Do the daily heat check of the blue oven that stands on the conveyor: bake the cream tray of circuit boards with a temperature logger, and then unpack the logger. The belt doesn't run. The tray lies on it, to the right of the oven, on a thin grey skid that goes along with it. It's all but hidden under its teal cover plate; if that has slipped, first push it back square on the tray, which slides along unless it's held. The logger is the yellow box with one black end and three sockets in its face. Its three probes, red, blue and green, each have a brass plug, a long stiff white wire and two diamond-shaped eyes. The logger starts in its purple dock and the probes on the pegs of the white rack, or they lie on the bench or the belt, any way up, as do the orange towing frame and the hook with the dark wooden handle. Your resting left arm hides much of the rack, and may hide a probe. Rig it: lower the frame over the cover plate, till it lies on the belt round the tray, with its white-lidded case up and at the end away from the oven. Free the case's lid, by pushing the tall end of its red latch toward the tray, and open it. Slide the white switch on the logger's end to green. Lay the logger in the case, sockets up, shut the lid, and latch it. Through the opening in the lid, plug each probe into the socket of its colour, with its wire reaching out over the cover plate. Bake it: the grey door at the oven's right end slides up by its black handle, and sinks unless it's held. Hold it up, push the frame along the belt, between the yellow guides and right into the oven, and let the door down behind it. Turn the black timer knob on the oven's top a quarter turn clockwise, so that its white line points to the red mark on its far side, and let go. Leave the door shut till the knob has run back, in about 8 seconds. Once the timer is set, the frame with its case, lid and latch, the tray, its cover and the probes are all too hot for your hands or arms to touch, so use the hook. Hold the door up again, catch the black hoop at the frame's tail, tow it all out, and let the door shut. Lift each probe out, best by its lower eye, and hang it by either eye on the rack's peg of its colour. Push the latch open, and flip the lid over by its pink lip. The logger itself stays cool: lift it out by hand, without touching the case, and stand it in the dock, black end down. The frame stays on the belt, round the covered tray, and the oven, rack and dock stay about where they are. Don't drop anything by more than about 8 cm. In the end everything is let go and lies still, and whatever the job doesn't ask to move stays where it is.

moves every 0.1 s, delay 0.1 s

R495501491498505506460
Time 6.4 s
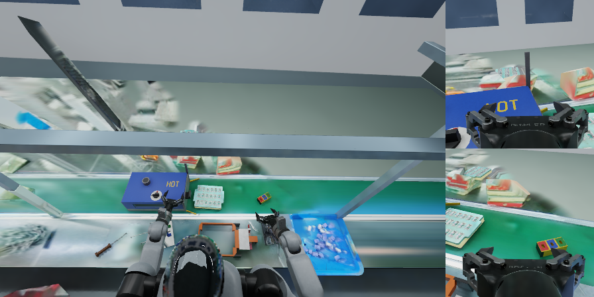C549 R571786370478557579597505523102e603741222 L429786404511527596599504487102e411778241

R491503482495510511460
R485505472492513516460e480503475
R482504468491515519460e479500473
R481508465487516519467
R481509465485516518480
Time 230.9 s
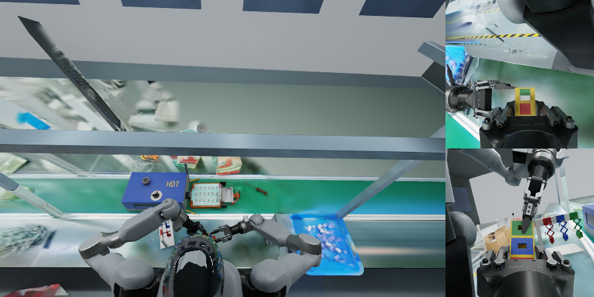C549 R490797331404504472474526593046e609739299 L485794331564573475424555465034e361737299

L501499499
L501499500
L501499500
L501499500
R500500500500500500515 L501500500
R500500500500500500515 L501500500
R515499505500500500513 L501499499
R530498510 L501499499
R538501515
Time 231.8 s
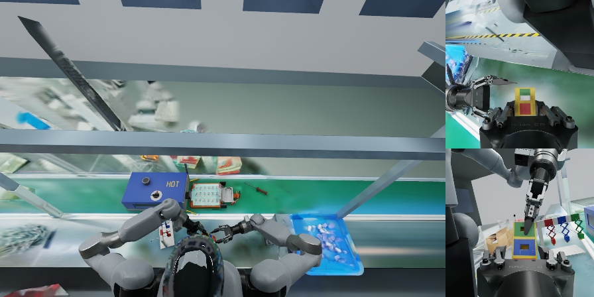C549 R495796331404503471473526593059e610739299 L485795331564573475424555464034e361736299

R536501515
R526501511 L486501492502505506490
R518502509 L471503486503509513490
R509501504 L457504481504513520490e494477512
R504501502 L450505477505515523490e495474516
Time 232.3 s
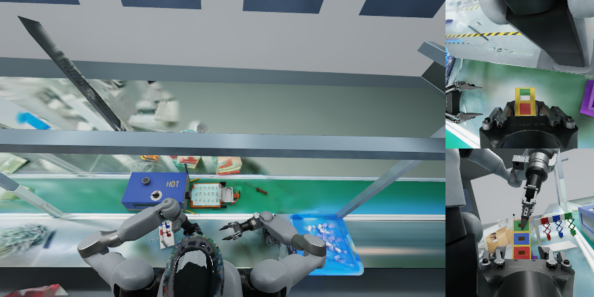C549 R506796335404503471473526593059e612736297 L476796328551582473415544473034e361733301

R502501501 L450504476505516523490
R502501501 L453505476505515522490
R502501501 L464503481504512517490
R502501501 L468503484503510514490e498459520
L477507489502507510490
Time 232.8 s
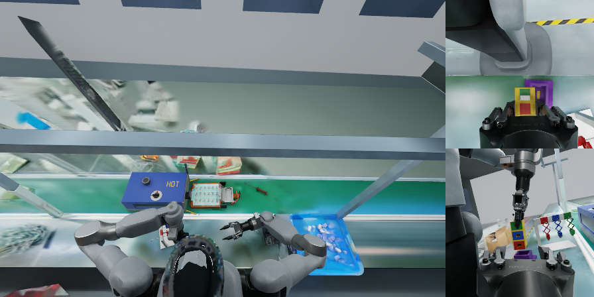C549 R506796335404504472473526593059e612736297 L452799318511596474401511498034e359720309

L484511491501505507490
L492512495501503504490
L498512498e503490508
L501507498e502489507
L499502500
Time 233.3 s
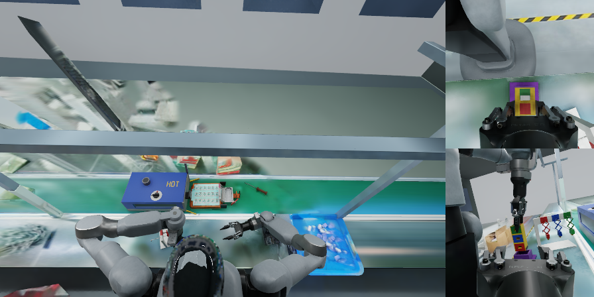C549 R506796335404504472474526593059e612736297 L446804315501597476400502505034e360714313

hold
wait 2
L500503501
L500506501
L500507500
L500506499499499500490e502485508
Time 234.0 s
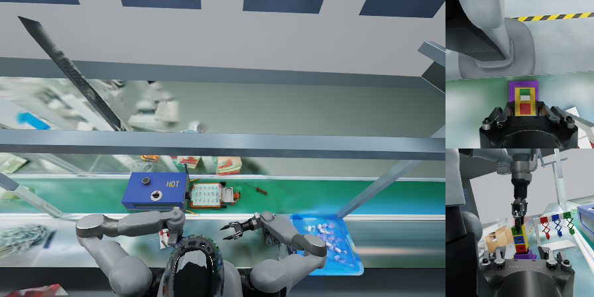C549 R506796335404504472474526593059e612736297 L446806316500597476400502504034e361712315

L500503499e502484508
L498501500
L500503499
L500506500
L500507500
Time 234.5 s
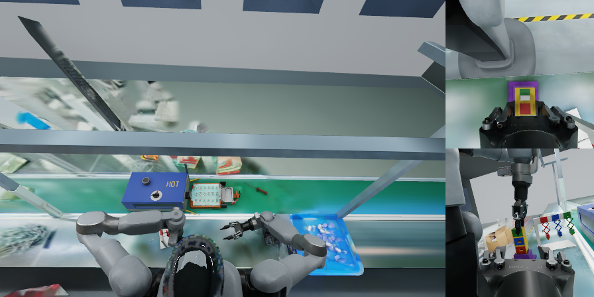C549 R506796335404504472474526593059e612736297 L446808316501597475400502504034e361709316

L500508500e504489508
L500508500e504486510
L499508500
L499508500
L500506500
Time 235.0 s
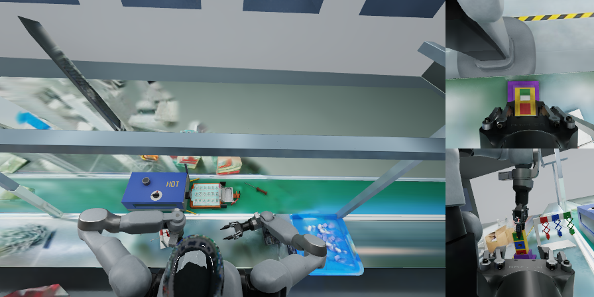C549 R506796335404504472474526593059e612736297 L446812316501597475400502504034e363706319

L500506500e504493506
L500507500e504491508
L499506500
L499503500
hold
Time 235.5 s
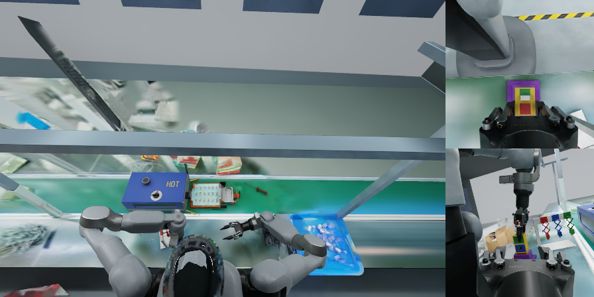C549 R506796335404504472474526593059e612736297 L446815316501597475400502504034e364705321

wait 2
L500501500500500500523
L500500500500500500523
L500485504500500500520
L500470508500500500506
L502458511e497471499
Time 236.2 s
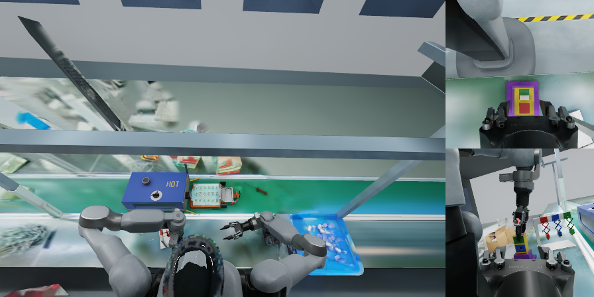C549 R506796335404504472474526593059e612736297 L445811316500597475400501503055e364703321

L502454509e498467498
L500458507
L500463504
L501474503
L501484502e502477499
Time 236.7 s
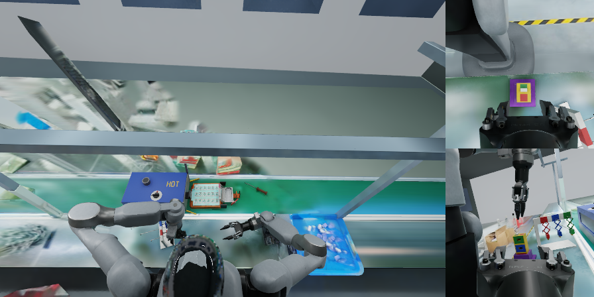C549 R506796335404504472474526593059e612736297 L446791320500597475400501503055e362691319

L500493500e503481501
L499498499
L500500498
hold
hold
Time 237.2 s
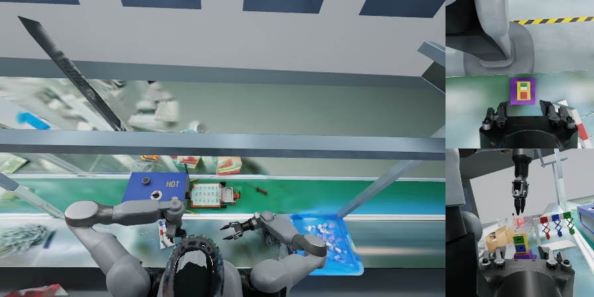C549 R506796335404504472474526593059e612736297 L446788321501597476400501503055e363686319

hold
hold
hold
hold
hold
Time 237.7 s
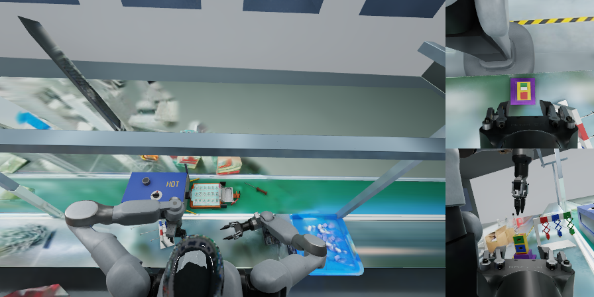C549 R506796335404504472474526593059e612736297 L446788320501597475400502503055e363686319

hold
hold
hold
hold
hold
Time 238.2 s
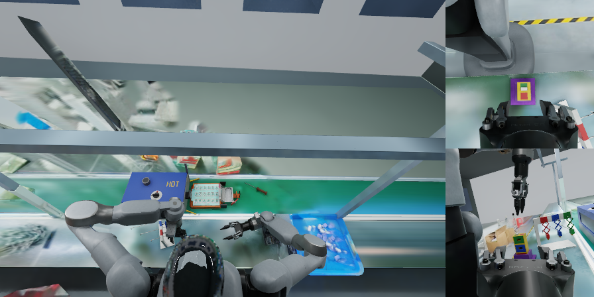C549 R506796335404504472474526593059e612736297 L446788320501597475400502503055e363686319

done
